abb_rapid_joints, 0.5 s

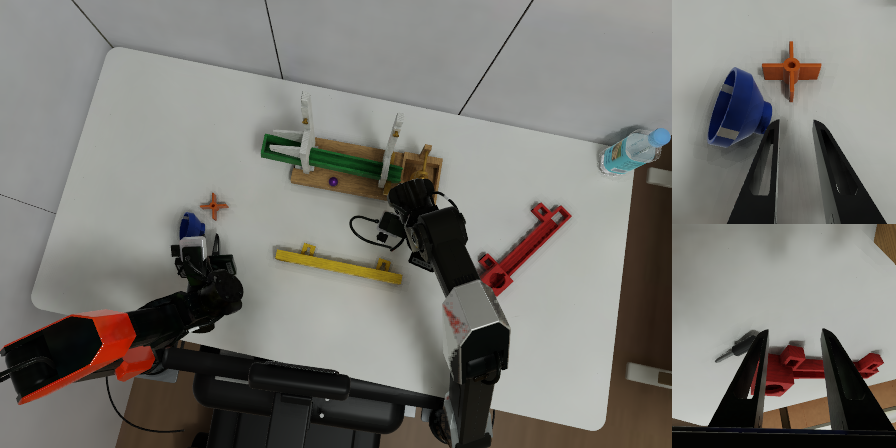R joints 31 120 -109 74 -20 -49, 339 -207 74, 15 -26 -95, 96 -18 20, 32. L joints -52 86 -20 -18 55 -44, 250 236 55, 83 23 -50, 27 -96 0, 23. Camera 163 -35 1047, 17 3 -98, 21 -98 1
T_ROB_R: MoveAbsJ [30.9,120.3,-109.2,74.3,-20.0,-48.7], vmax, fine, tool0;
T_ROB_R: g_MoveTo 32.1;
T_ROB_L: MoveAbsJ [-52.3,85.5,-20.2,-17.5,55.0,-44.2], vmax, fine, tool0;
T_ROB_L: g_MoveTo 23.0;

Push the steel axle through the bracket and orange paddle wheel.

T_ROB_R: MoveAbsJ [25.7,119.5,-108.2,77.9,-14.7,-32.2], vmax, fine, tool0;
T_ROB_R: g_MoveTo 32.3;
T_ROB_L: MoveAbsJ [-52.3,85.7,-20.2,-17.5,55.0,-44.2], vmax, fine, tool0;
T_ROB_L: g_MoveTo 22.8;
